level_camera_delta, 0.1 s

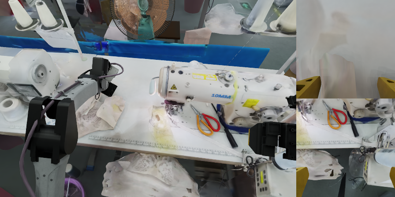R 288 348 144, 7 87 49, 99 -1 -13, 94. L -218 633 551, -14 76 63, 85 42 -32, 65. Camera 670, 0 80 59, 100 0 0

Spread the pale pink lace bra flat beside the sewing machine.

R500500500 L500497501500500500501
